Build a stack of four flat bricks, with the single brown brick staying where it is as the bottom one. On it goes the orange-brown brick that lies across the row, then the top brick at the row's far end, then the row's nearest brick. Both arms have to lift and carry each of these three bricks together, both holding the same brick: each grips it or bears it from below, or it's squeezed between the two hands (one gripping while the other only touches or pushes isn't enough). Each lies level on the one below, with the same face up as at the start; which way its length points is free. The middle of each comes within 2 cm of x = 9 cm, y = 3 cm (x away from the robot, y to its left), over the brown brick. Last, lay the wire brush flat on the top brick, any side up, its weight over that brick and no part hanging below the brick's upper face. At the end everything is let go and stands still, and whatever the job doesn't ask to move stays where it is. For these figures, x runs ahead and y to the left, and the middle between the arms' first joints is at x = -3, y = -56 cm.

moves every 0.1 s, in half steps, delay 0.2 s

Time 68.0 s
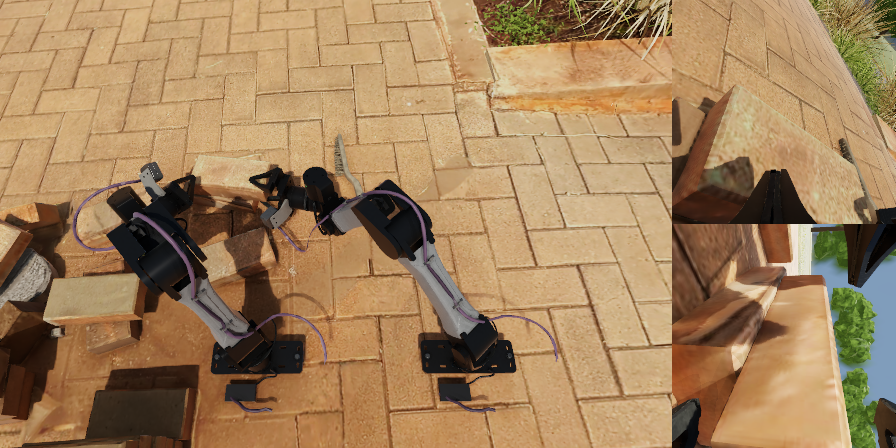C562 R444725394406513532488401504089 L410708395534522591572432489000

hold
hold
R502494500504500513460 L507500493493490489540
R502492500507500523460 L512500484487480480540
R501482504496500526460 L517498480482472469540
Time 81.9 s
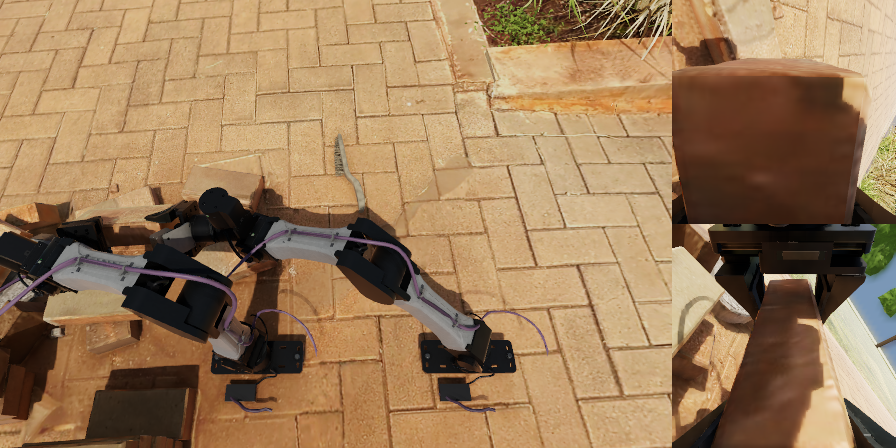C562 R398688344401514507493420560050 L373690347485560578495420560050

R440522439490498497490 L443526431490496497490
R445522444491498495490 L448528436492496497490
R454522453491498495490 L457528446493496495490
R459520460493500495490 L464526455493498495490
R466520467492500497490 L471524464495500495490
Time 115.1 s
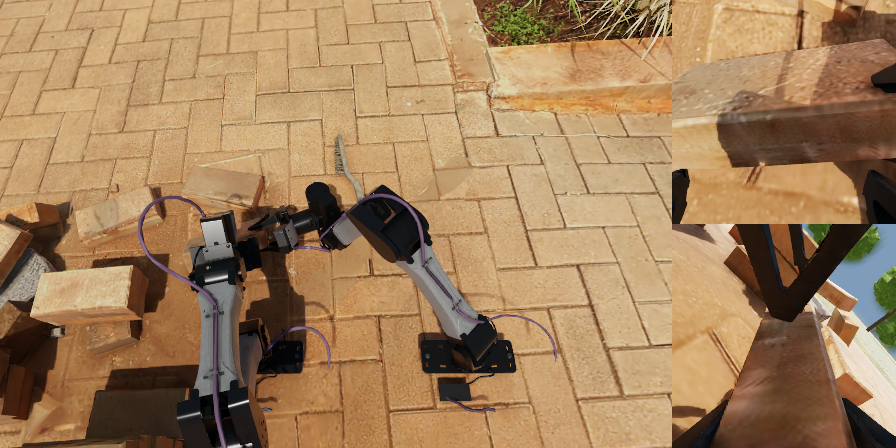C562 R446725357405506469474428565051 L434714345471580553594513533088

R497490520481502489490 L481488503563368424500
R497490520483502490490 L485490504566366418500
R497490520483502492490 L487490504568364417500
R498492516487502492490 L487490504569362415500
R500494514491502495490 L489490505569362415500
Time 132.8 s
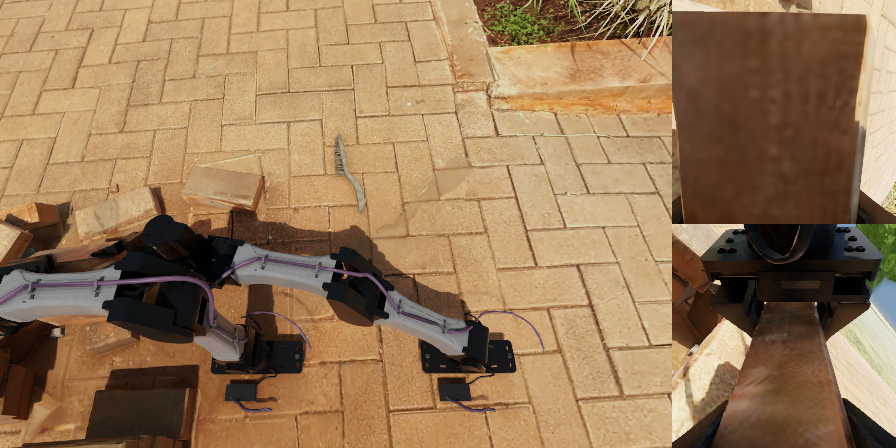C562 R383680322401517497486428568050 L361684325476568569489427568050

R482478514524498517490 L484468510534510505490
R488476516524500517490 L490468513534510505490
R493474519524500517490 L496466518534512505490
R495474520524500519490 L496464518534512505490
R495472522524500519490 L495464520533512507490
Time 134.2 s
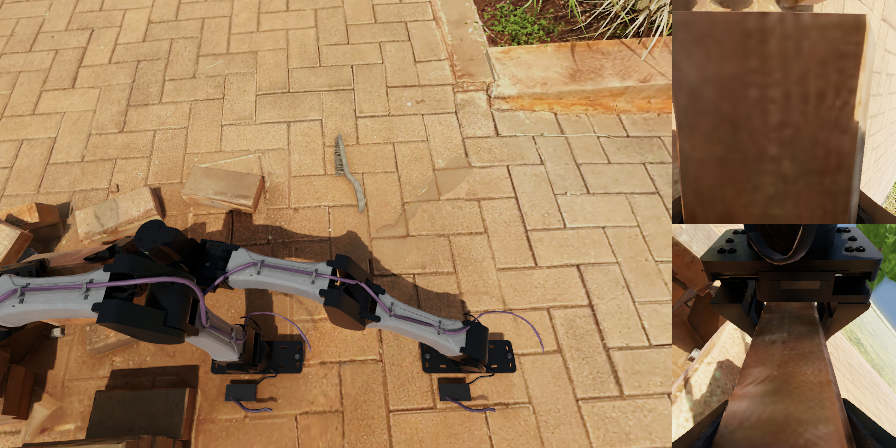C562 R380680321401516497486428568050 L358684324475567570489427567050

R493486537531496525490 L491472533539508510490
R495480536529498522490 L496466532537508509490
R498474532529498522490 L498460528537510509490
R498472528527498522490 L500460526537510507490
R500472528527498522490 L501460524535510507490
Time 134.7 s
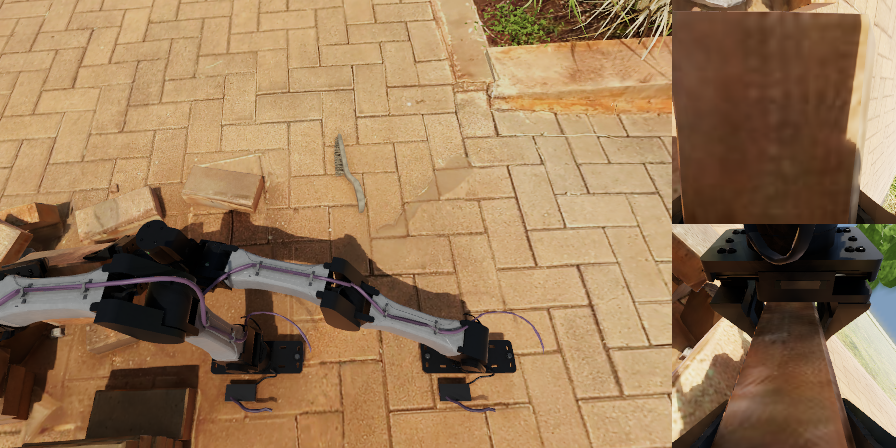C562 R379683322401514496487426566050 L357686325473565571491425565050

R500472528527498522490 L501460522535508507490
R500472528527498522490 L501460522535508507490
R500472526527498522490 L501460524535510507490
R500472526527498522490 L501460522535510507490
R500480528527498522490 L501468524535508507490
R500488530527498522490 L500476526535508507490
R500496530527498522490 L500484526535508507490
R500496528525498522490 L503484525535510507490
R502496527525498520490 L505486521534508505490
R503496525526498518490 L507488519532508502490
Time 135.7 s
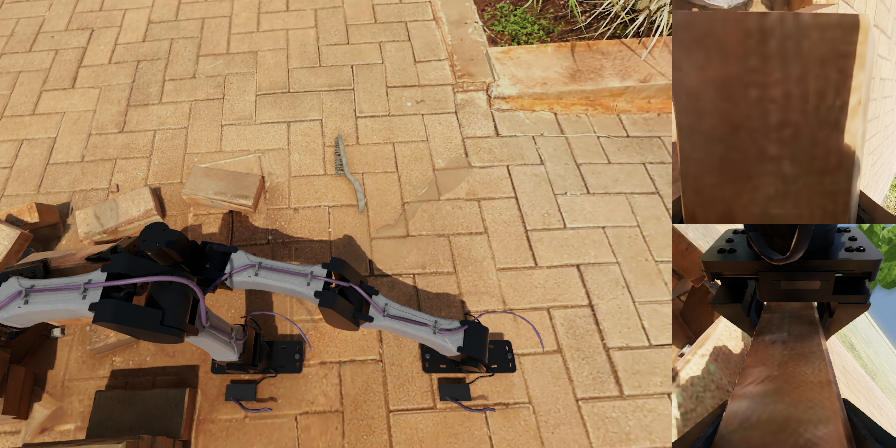C562 R378686323401513496488425565050 L356689326472564572492424565050

R505500525524498516490 L510494518531508498490
R505496523525498512490 L512492518531508496490
R505500523523498509490 L512498516529506494490
R505504521523498509490 L514502512527506492490
R505510521523498507490 L514508512527506492490
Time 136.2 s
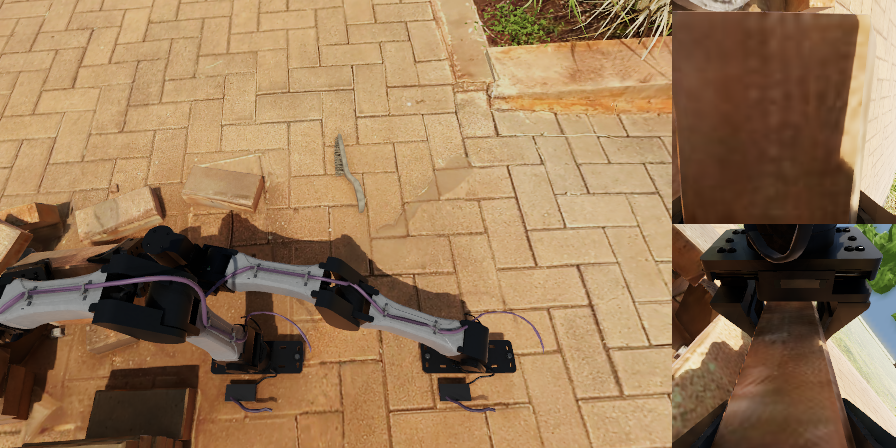C562 R378687323401511496490424565050 L356689326471563572493423564050

R505514521521498507490 L515514510526506489490
R505514521522498505490 L515516508524504489490
R505514521522498505490 L515516508524504487490
R505512521522498505490 L515514508524504487490
R505514521522498505490 L515514508524504487490
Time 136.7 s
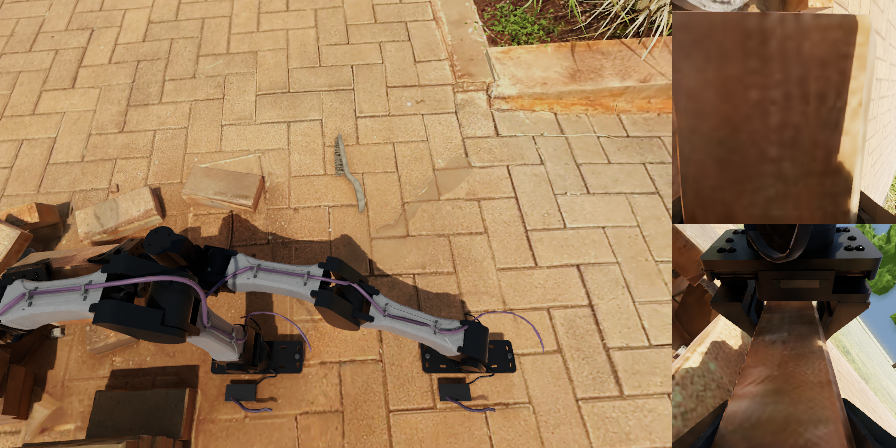C562 R378687323401510496490424564050 L356689326471562573494423563050

R505512521522498505490 L515514508524504487490
R505512521522498505490 L515514508524504487490
R505512519520498505490 L515514508524504487490
R505512519520498503490 L515514508524504487490
R505512519520498503490 L515514508524504487490
R505512521520498503490 L515514508524504487490
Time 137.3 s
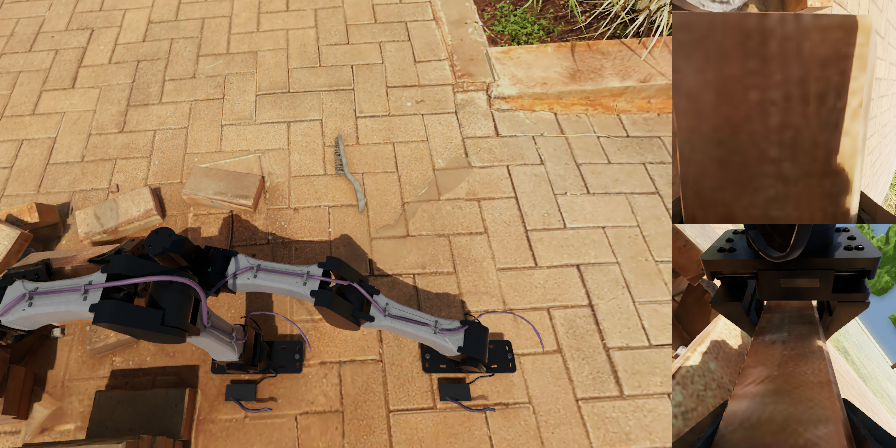C562 R378687323400509496491424564050 L356689326471562573494423563050

R505510519520498503490 L515514508524504487490
R504536503515494496531 L513514508520504489490
R502562486508492487531 L511512508517504492490
R502566486506492487527 L509512507517502492490
R497618461492486471500 L507512507515502494490
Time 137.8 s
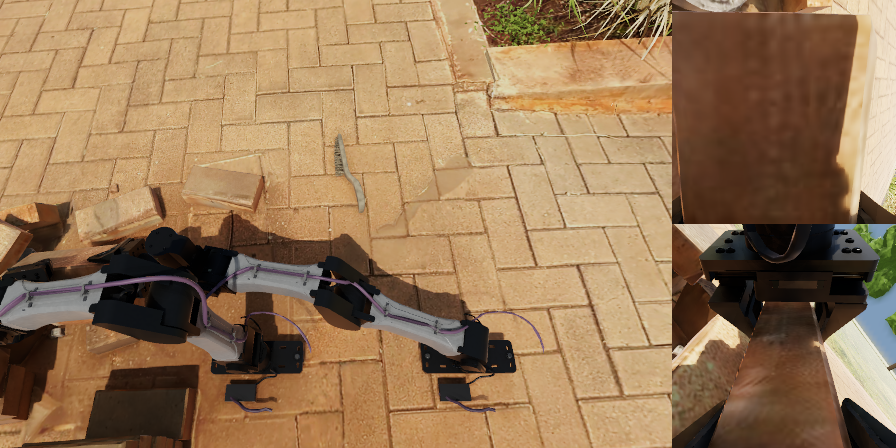C562 R379684324400505498494420560080 L356689326471562573494423563050

R495644447485484464500 L505512507513502496490
R495644447485484464500 L505512507513502496490
R495642449485484464500 L505512507513502496490
R496642457487486464500 L505512507513502496490
R496644457487486464500 L507512509515504496490
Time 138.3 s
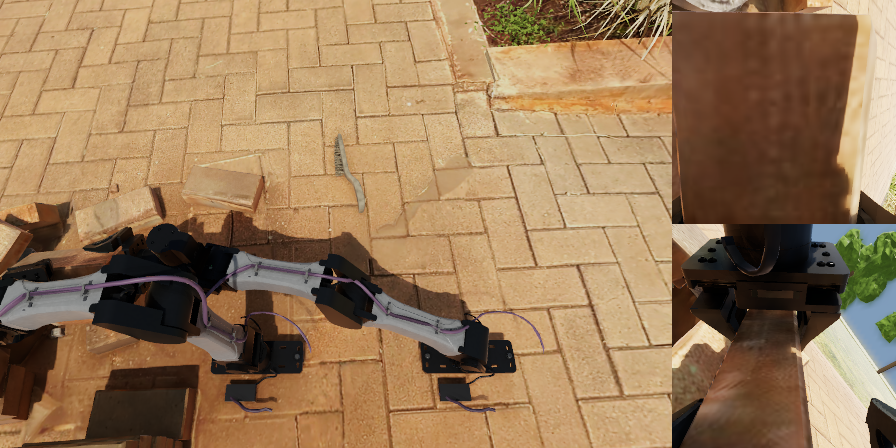C562 R379683324400505498495421561081 L356689326471562573494423563050

R496644457487486464500 L507512509515504496490
R496642457487486464500 L507512509515504496490
R498638459489486464500 L507512507515502496490
R497626463491488466500 L505512507515504496490
R511598479493492475500 L503512506510502499490
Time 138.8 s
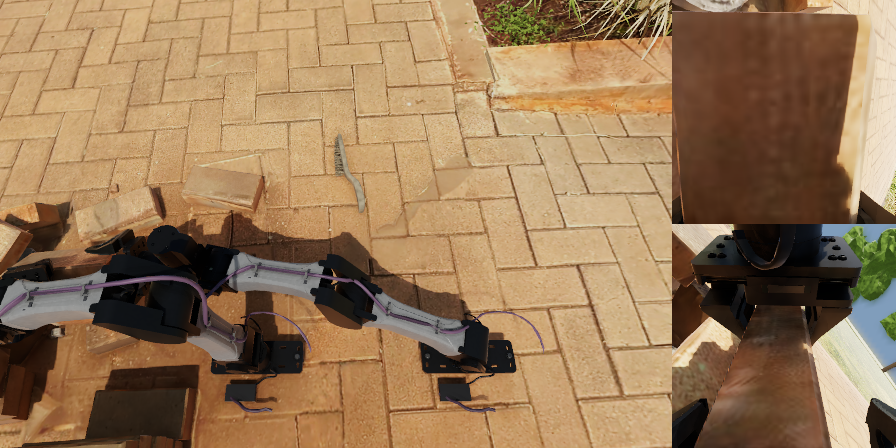C562 R379688321401509495490423563081 L356689326471562573494423563050

R524568499496498483500 L499510506506502503490
R543548512496502487500 L499510506506502503490
R554530516498502488500 L499510506508502501490
R560510519499502492500 L499510504508502501490
R560490521500502498500 L499510506510502501490
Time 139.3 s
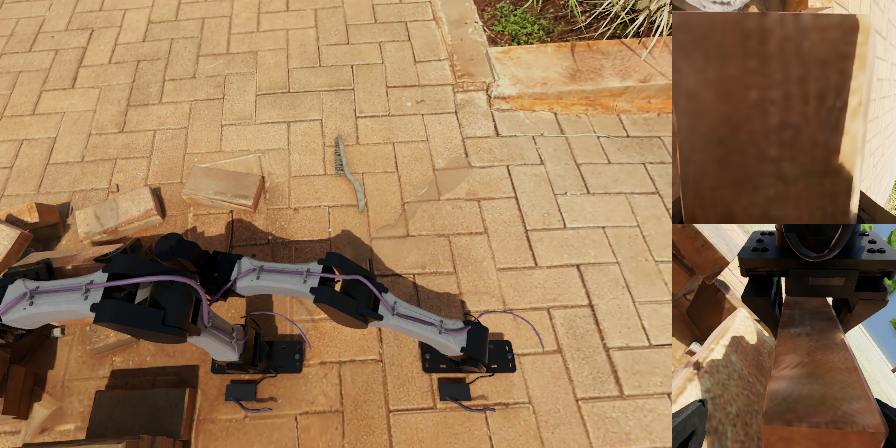C562 R384690321401510496489423563082 L356689326470563572495424564050

R540488518 L499510506510502501490
R534468517501502504500 L499512506510504501490
R531444521503504510500 L499512506510504499490
R537428525504506513500 L499512506510504499490
R531424527504506513500 L499512506510504499490
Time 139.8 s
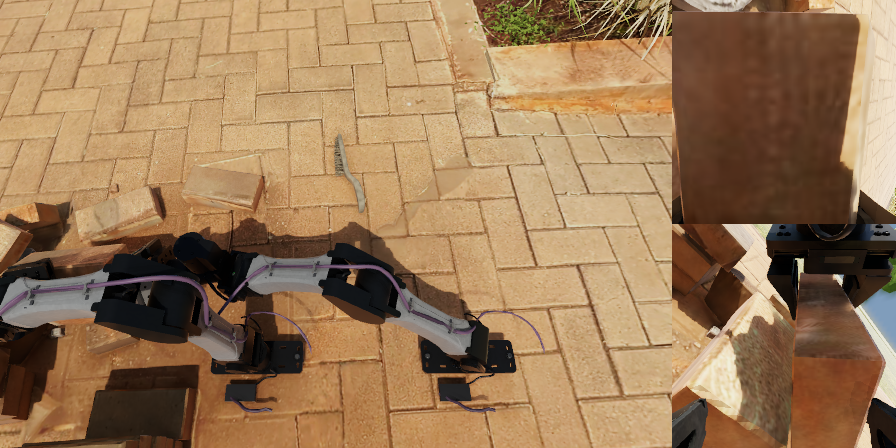C562 R392693321401515495486425564082 L356689326470563572495424565050

R524430528504506513500 L499510504510504499490
R521446525505504509500 L499510506510504499490
R519462523503504506500 L499512504510504499490
R519468523503504505500 L499512504510504499490
R519464521503504505500 L499510506510504499490
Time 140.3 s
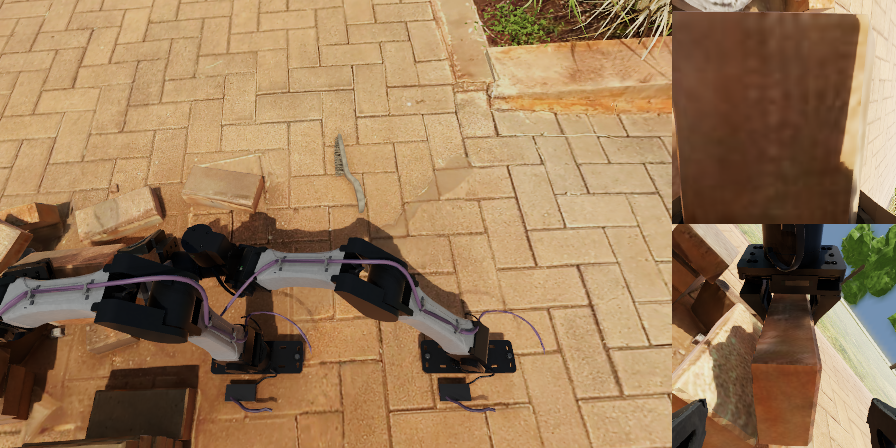C562 R396684322401509496490423563082 L356689326470563572495424565050

R519460521503504506500 L499512506510504499490
R519456521503506506500 L499510504510504499490
R515460520503504506500 L499512504510504499490
R513468520503504505500 L499510506510504499490
R509474521501504504500 L499512506510504499490
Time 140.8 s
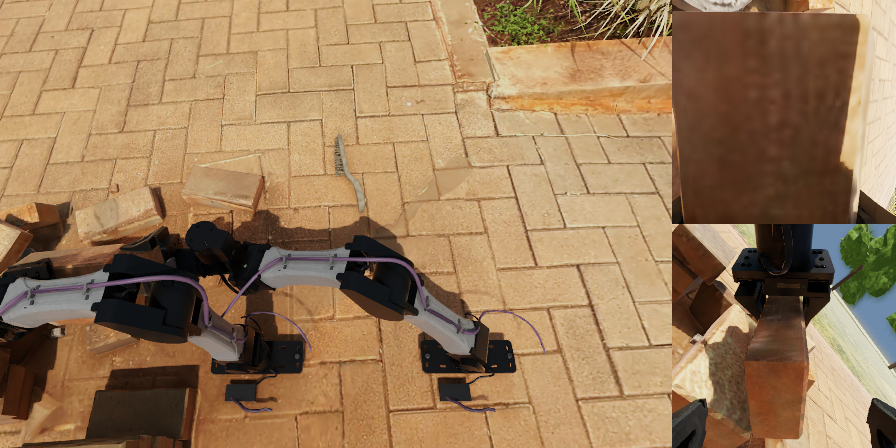C562 R398681323400508497491423563082 L356689326470563572495424565050

R509478521502504502500 L499510506510504499490
R509480519502504502500 L499512506510504499490
R509480519502504502500 L499512506510504499490
R508482517 L499512504510504499490
R505488511 L499510506510504499490
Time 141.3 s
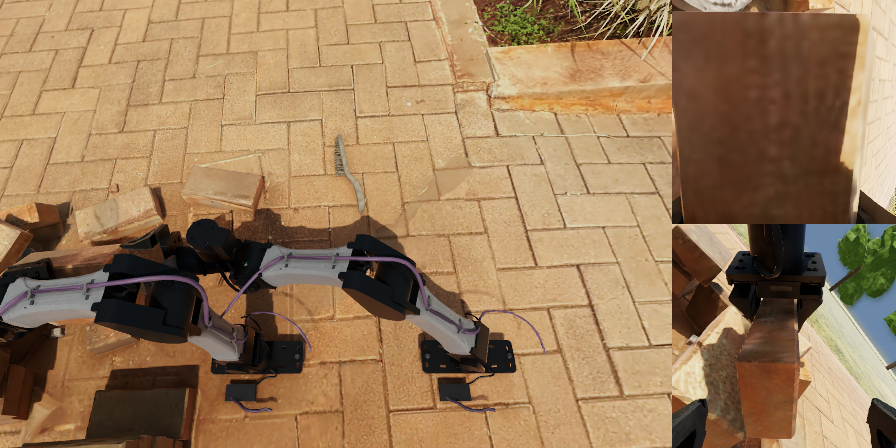C562 R398679324400508497493423563082 L356689326470563572495424565050

L499512506510504499490
R498504498 L499512504510504499490
R498506498 L499512504510504499490
R498506498 L499512506510504499490
R498506498 L499512506510504499490
R498506498 L499512506510504499490
R498504498 L499512504510504499490
L499512504510504499490
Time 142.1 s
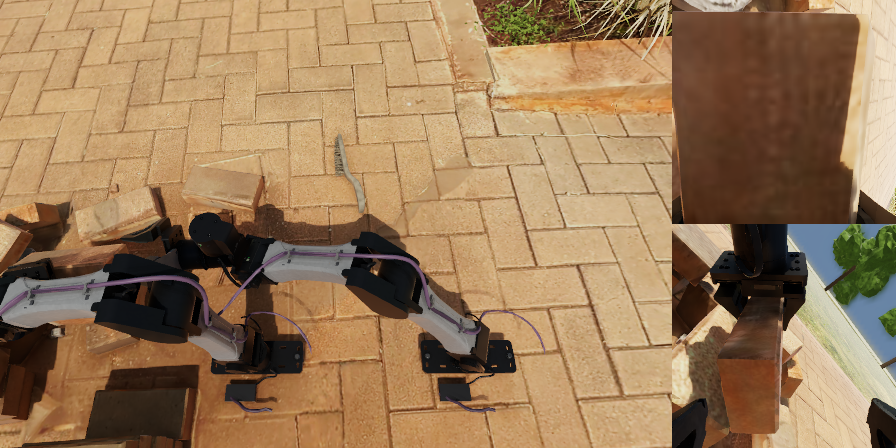C562 R399677326400507498494423563082 L356689326470563572495424565050

L499510506510504499490
L499512506510504499490
L499512504510504499490
L499506506510502501540
L499502506508502501540
L503498505506502499533
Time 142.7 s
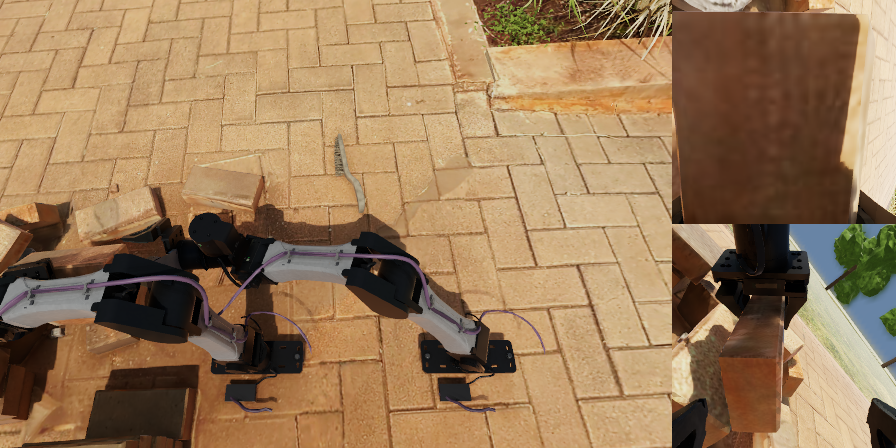C562 R399678326400507498494422563082 L355689326469563571496425566056

L528504514512506484500
L533504511517508482500
L536510505519508480500
L538514501521508481500
L541518498523510479500
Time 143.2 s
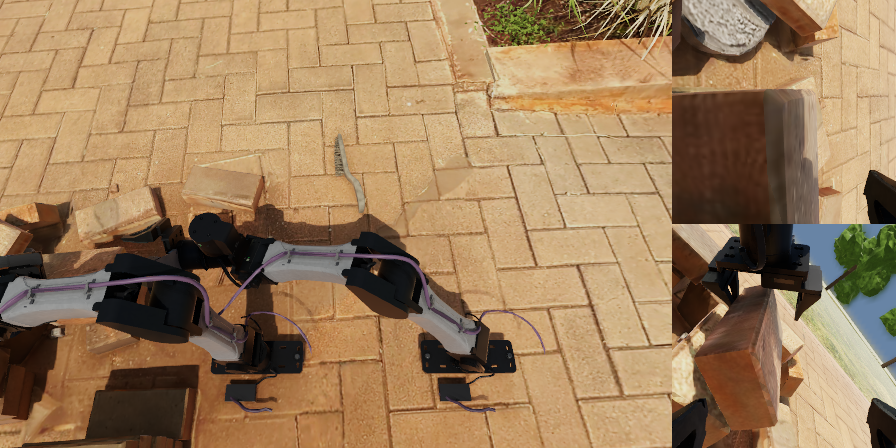C562 R399678326400507498494422563082 L350688323460565564501430571089

L545522498523510477500
L550524503526512475500
L553526510528514474500
L557528512530514472500
L560528519532516470500
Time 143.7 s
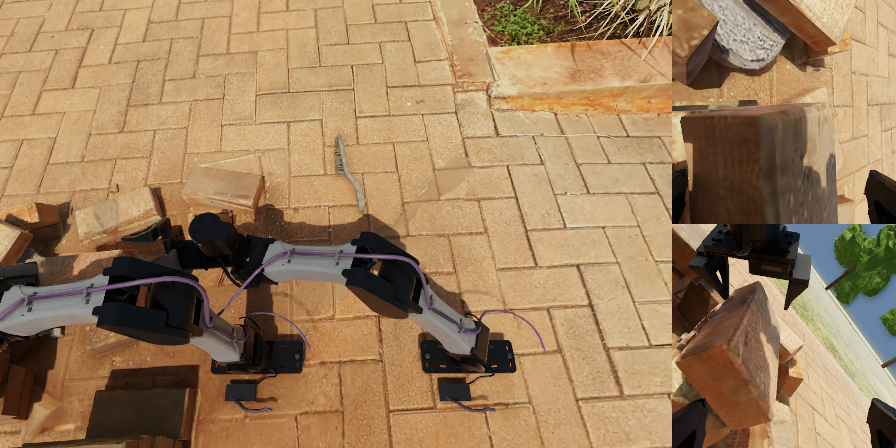C562 R399678326400507498494422563082 L348689316456567561501433574090

L572544518532514460500
L581564513531512450500
L584578506530510444500
L585576500530508442500
L589574498531508438500
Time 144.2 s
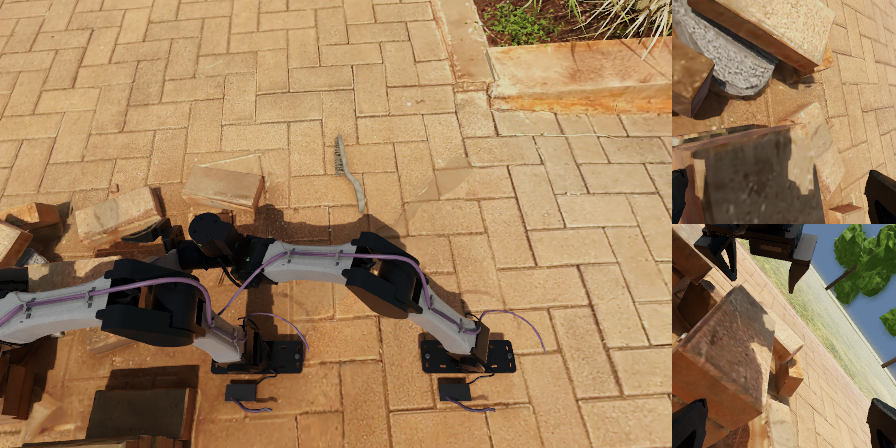C562 R399678326400507498494422563082 L345683313450560563514434574090

L591552499531508436500
L591532503533510436500
L592514509535510434500
L593512515536510430500
L591544525539508427500
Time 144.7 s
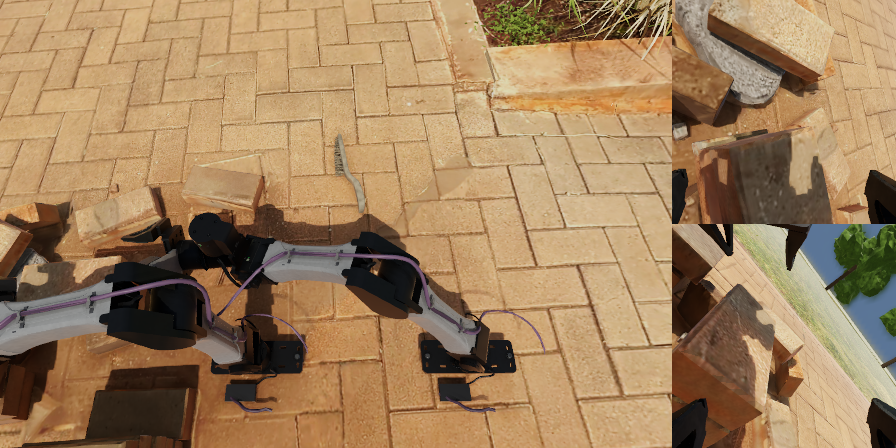C562 R399678326400507498494422563082 L345672305447559561518437576090

L590576533539508423500
L588600537539508421500
L582600534539506425500
L576594533540506429500
L572590534540504431500
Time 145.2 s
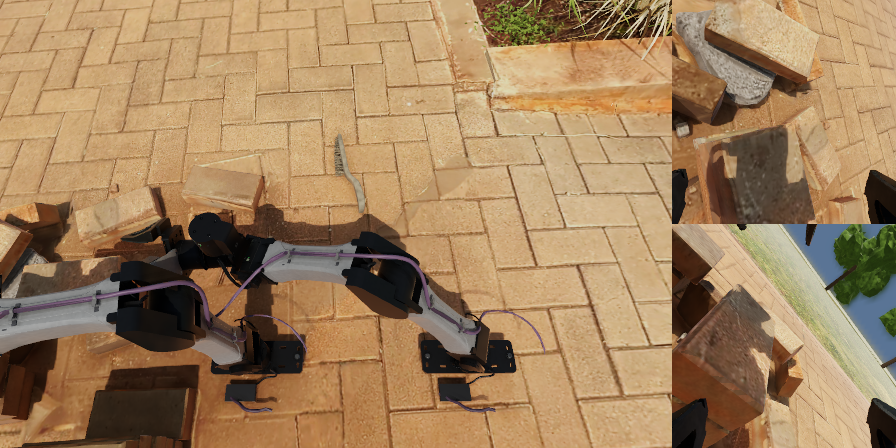C562 R399677326400507498494422563082 L347669305449560562517437576090

L572584532538504433500
L568564532532504442500
L563532529526504455500
L553510524521504469500
L544504518516502476500
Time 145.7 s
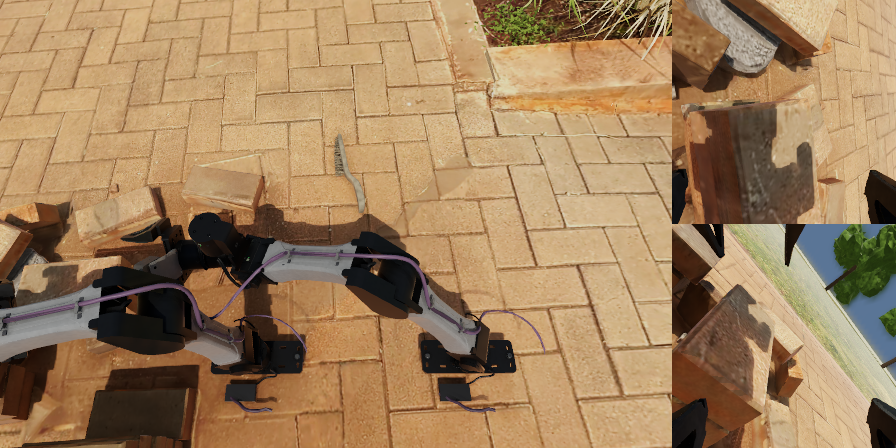C562 R399677326400507498494422563082 L351679307461562568504427569090

L537504513509502481500
L527506508504502484500
L520502505501500490500
L512500502
L506498501
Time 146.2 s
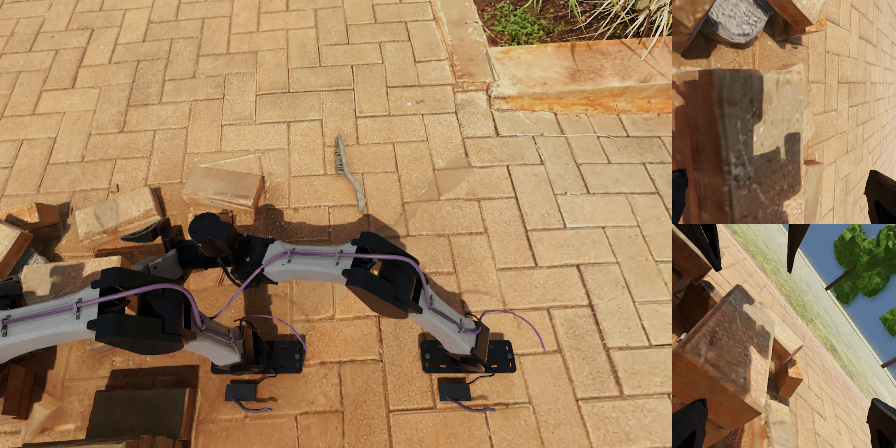C562 R399677326400507498494422563082 L356679309468561573497423563090

hold
hold
hold
hold
hold
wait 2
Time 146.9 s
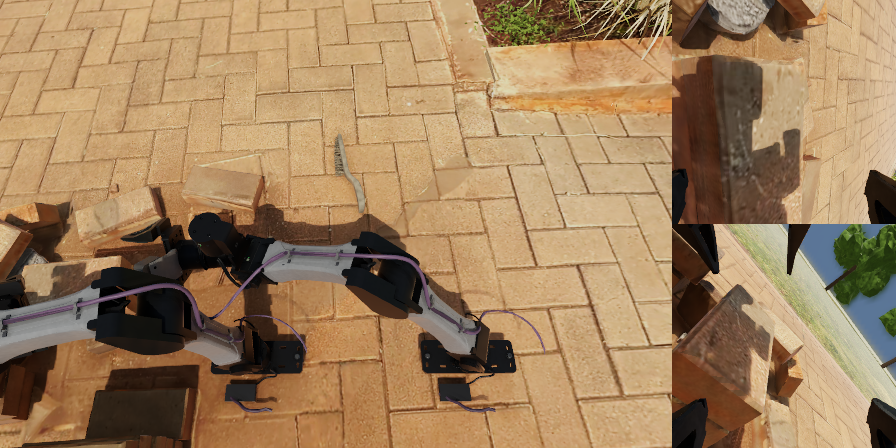C562 R399677326400507498494422563082 L357679309469561573496423563090

hold
L496504497
L496502497
R530500504498504500500 L510488514497504504486
R559498510496508499500 L522474529495510505486
R587496512494512499500 L534462543493512507492
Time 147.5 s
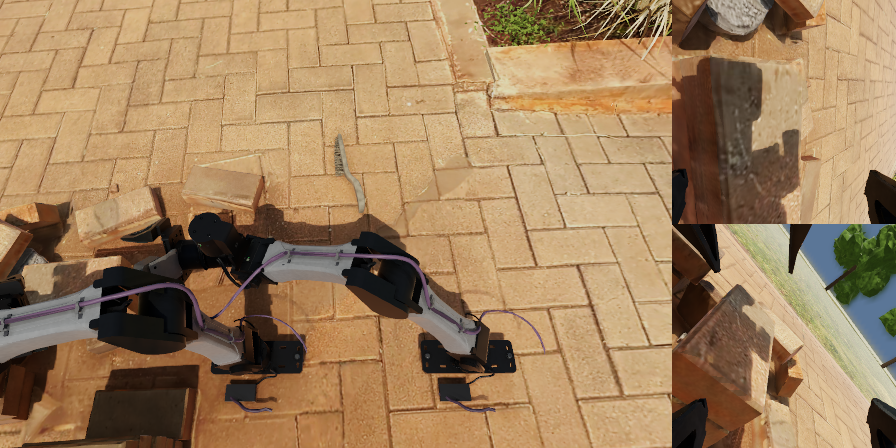C562 R399678326400507498494422563082 L357679309468561573497423563083

R575466515495512505500 L531466539493512505500
R576440521496514512500 L536472543493514505500
R582438522496514514500 L540480546491514507500
R596458520493514507500 L548482559491518509500
R576466519493512507500 L542488548493514507500
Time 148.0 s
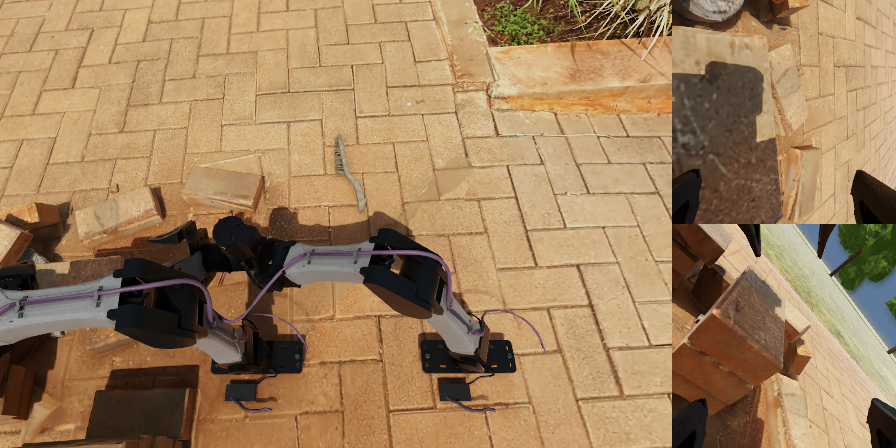C562 R415680327401512504494425566082 L364673319472563573507426567076

R574466519495512507500 L538492546491514507500
R580472517493512507500 L535500549489514507500
R596478518492514503500 L542502558489516509500
R576474517493512505500 L534500547491512507500
R576468517495512507500 L532496545491512509500
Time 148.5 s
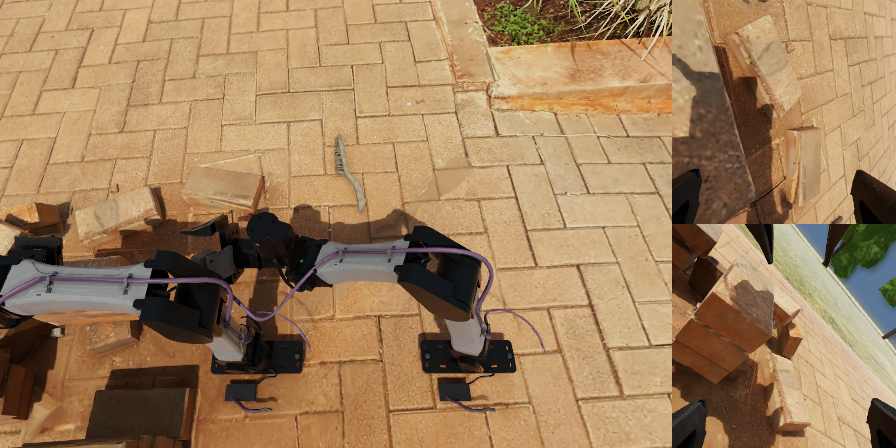C562 R430678330401513511498428569082 L374671331479566573520430569076

R581476513493512505500 L532496549490512511500
R597488516492514501500 L540500558488516510500
R577484513494512503500 L532500547491512509500
R577486515492514503500 L531500541490512511500
R581496513490514499500 L537504541490512513500
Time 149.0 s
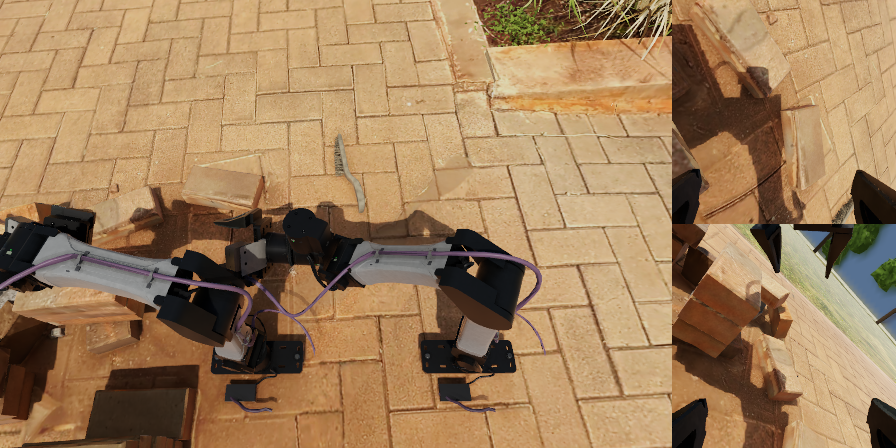C562 R444674333402511517504430571082 L383670341484568571531435569076

R596502518488516496500 L548504549488516512500
R577500515490514497500 L537500540492512511500
R577502515488514496500 L535502535492512513500
R581514513485516494500 L542508534490512513500
R596522518481520491500 L555510540488518514500
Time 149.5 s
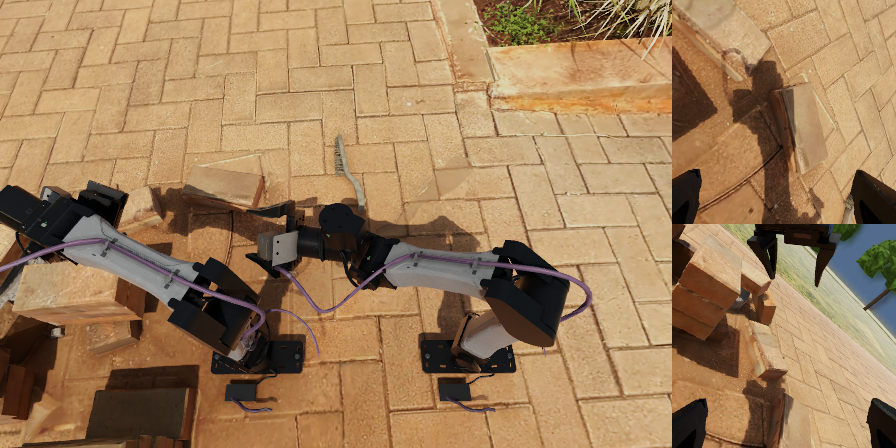C562 R459671336404510525512432573082 L394671350488571569544442568076

R577518515485516494500 L542506532490514513500
R575518515483518494500 L538506530490512513500
R580526517479520491500 L542510534488512512500
R596532522477526489500 L555512542488516514500
R576526517481520491500 L540508534490512513500
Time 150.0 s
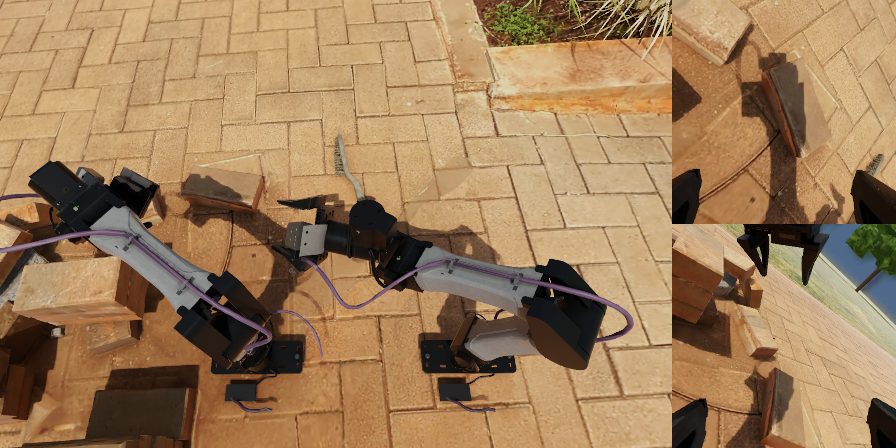C562 R472670339407513534518437576082 L406672357492575566556449565076

R574530517479522491500 L536508531492510513500
R578540519475524488500 L539510538492510515500
R592542521473528488500 L552514546490514517500
R571536514477522491500 L535510535492510513500
R571538514477522491500 L529512534494506513500
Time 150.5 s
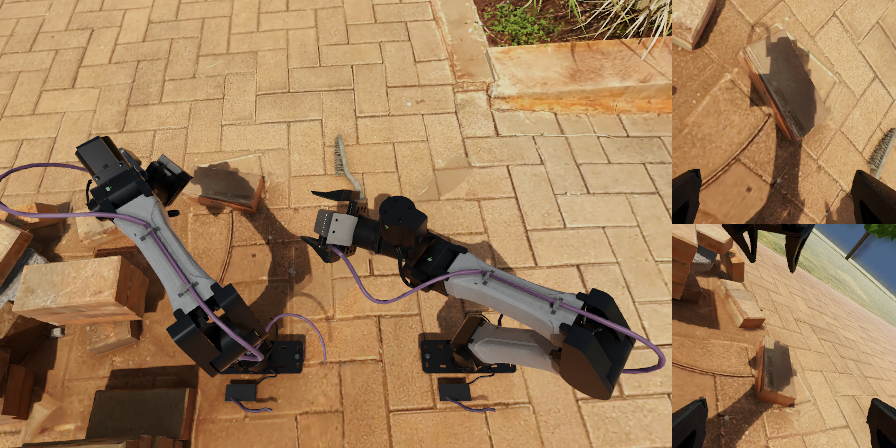C562 R487669344413518546529443577082 L419674365496579561568457559076

R574544517473524488500 L533516541492506513500
R590542521473528490500 L551522554490512513500
R569534512477520493500 L534520543493508509500
R568534507477520493500 L528522544492506511500
R570536508475522490500 L532520549494506513500
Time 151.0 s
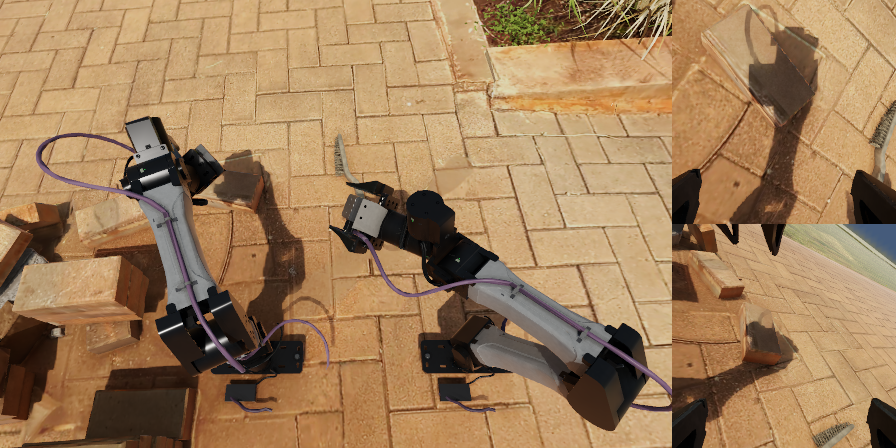C562 R503670350423526558541450576082 L432677372499582557577464552076

R583528510475526492500 L548524559494510513500
R562516503480518495500 L533516551496506512500
R559512498480518497500 L527514552498504512500
R561514494478518497500 L532512557498506512500
R576514494476522497500 L545516567498508514500
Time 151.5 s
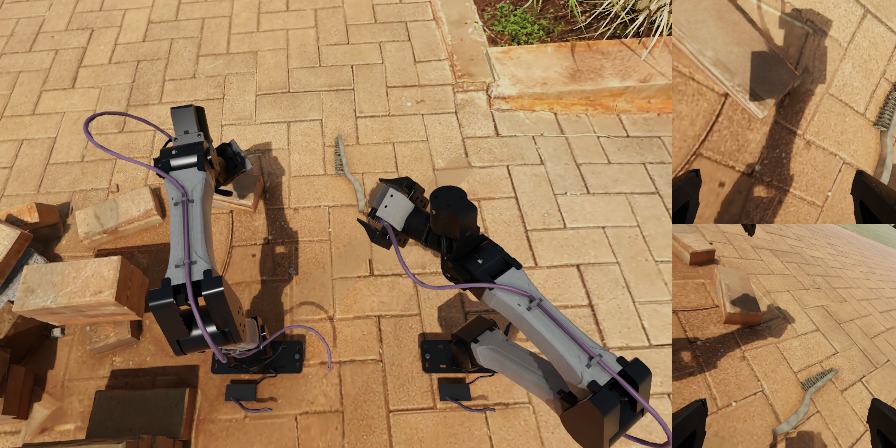C562 R515673353433535566550456574082 L441683378500585552583471548076

R556510492482516497500 L535510555499506510500
R551512485480516497500 L531512555501504510500
R553516481478516497500 L534512557500506512500
R569512481476522497500 L547518569498508512500
R553512485482516497500 L539516556499508510500
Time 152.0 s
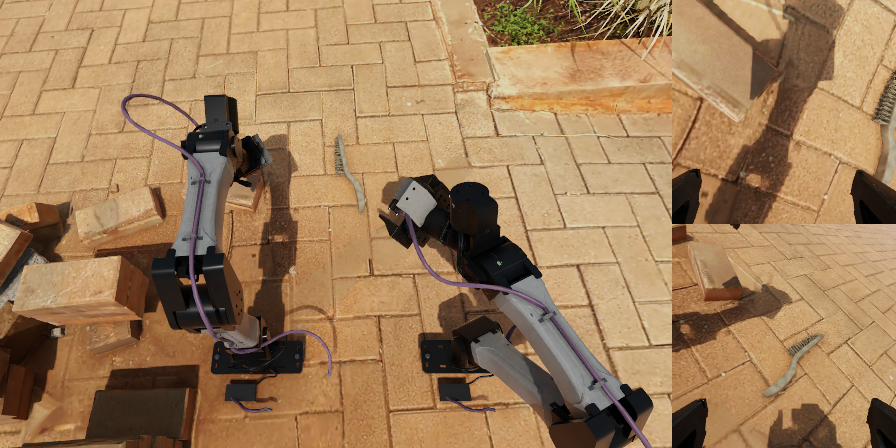C562 R529672354446543573562461569082 L452688387500587549589478541076

R549516479480516499500 L535518555499506510500
R550518473478516499500 L539518556498506512500
R564514473476522499500 L551522568498508512500
R546510474482516499500 L541522552499508510500
R542514472482514499500 L537524550497506510500
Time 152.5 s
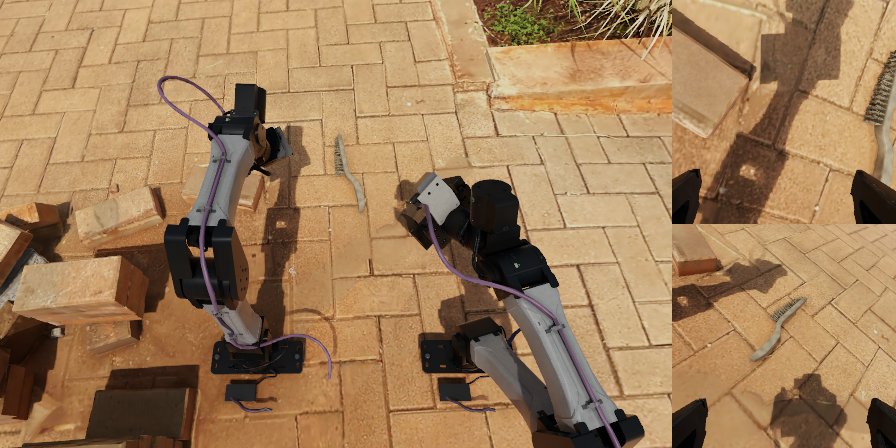C562 R542672353459551576572466561082 L463692396500589546593483533076

R547518468478516499500 L539522554496508512500
R561514468478522497500 L551526566496510512500
R542510472484514498500 L542528546494508511500
R539514469482512497500 L541534540492508511500
R545518468480514499500 L541532542492510513500
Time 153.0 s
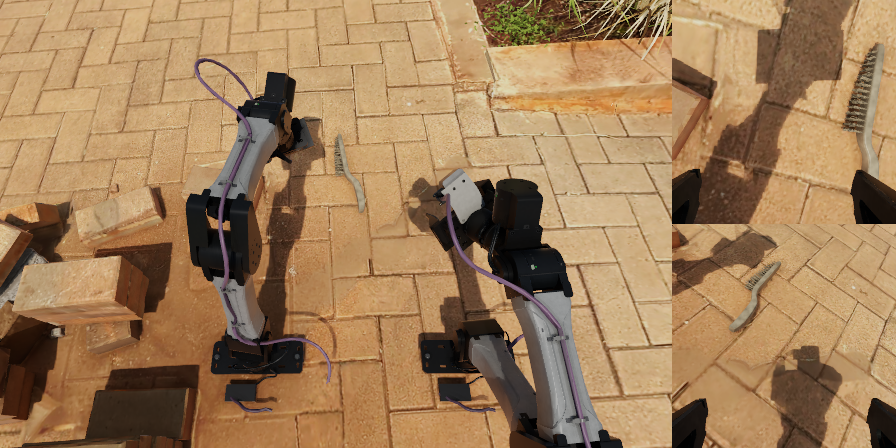C562 R553673351472558577580470552082 L473696405501590545595486527076

R559514468478520497500 L551534556492512513500
R538514473482512499500 L541534540492510513500
R532518470480510499500 L540540534490512513500
R539518469478512499500 L539542536490512515500
R555516469478518499500 L552544550490514517500
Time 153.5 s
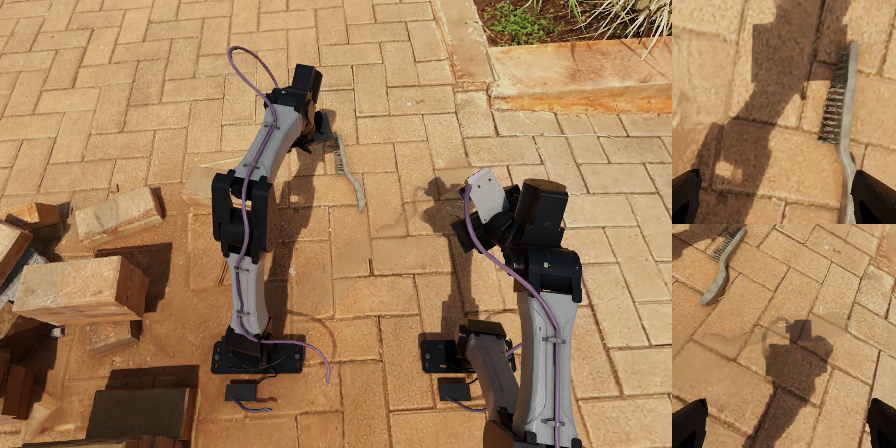C562 R563673348484565574586472543082 L482701413501591542597490521076

R534514474482510499500 L559560543490514517500
R507516479488500502500 L557576528488514516500
R486514482492492503500 L538574513486510514500
R484510486495492503500 L529574508490506513500
R486508488497494504500 L522570503494504511500
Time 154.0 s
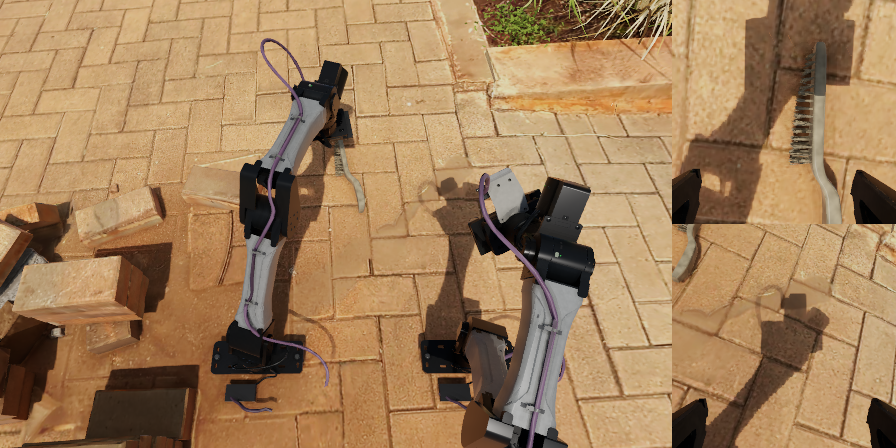C562 R572674345493571570590474535082 L495709421500592538599494513076

R487506490497494504500 L520568501497502510500
R489504490497494504500 L516560502497502508500
R491504493 L513556506499500508500
R495504495 L509556507499498506500
L508560503499498508500
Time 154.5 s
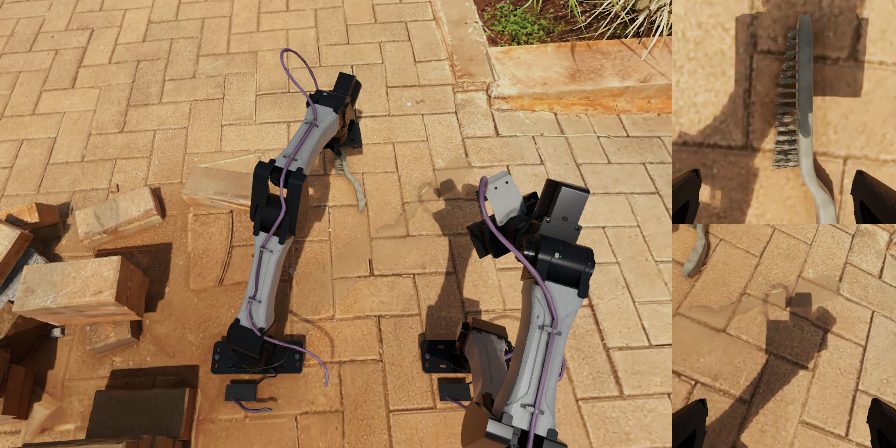C562 R571675344490572569589476538082 L499716420500593537599496510076

L508558501497498508500
L508554503497498506500
L505548505499498506500
L504550503497498506500
L504552501497498508500
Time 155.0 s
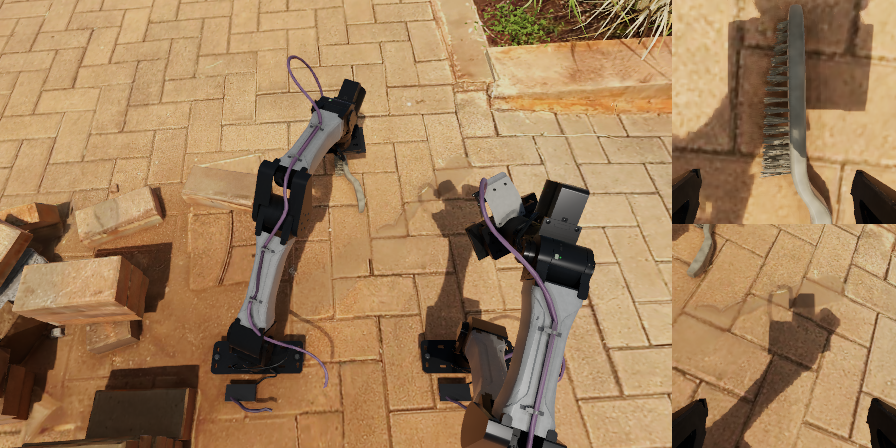C562 R570675344489572569589476539082 L501721420500593537599497510076

L504546501497498506500
L502542500497498508500
L500540500497498508500
L498536502497498508500
L496534501497498508500
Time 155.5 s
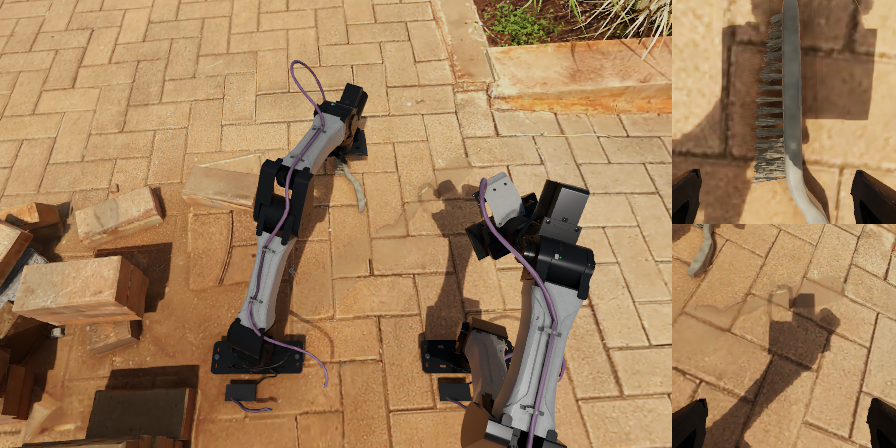C562 R570675344489572569589476539082 L502723420500593538599497510076

L496536499495498507500
L496530499495498505500
L498518500
hold
L500490502
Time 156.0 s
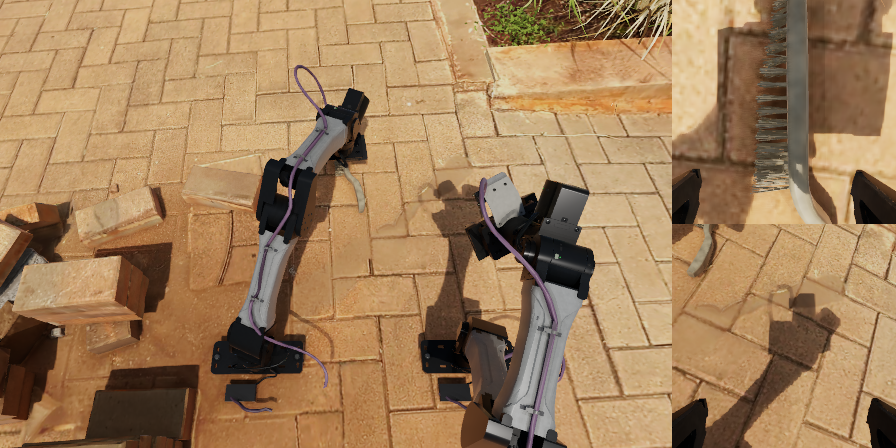C562 R570675344489572568589476539082 L502728420497594535599500510076

L502490502
L502490502
L502490502
L502492502
L502494500
L500494500
